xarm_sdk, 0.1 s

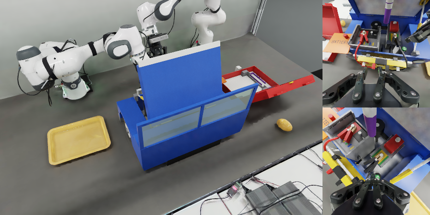R 436 -129 267, 21 18 -96, 74 -67 4, 0. L 274 13 280, 53 10 -84, 18 -98 0, 40. Camera 1335 -459 1077, -64 29 -71, 41 91 0
right.set_servo_cartesian([435.8, -129.4, 267.1, 177.9, -15.8, 48.3])
right.set_gripper_position(0)
left.set_servo_cartesian([273.8, 13.3, 279.8, -179.9, -32.6, 10.1])
left.set_gripper_position(402)

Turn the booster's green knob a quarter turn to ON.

right.set_servo_cartesian([437.7, -133.8, 268.7, 173.8, -17.2, 57.9])
left.set_servo_cartesian([243.2, 7.6, 262.7, -178.0, -41.2, 7.4])
left.set_gripper_position(397)
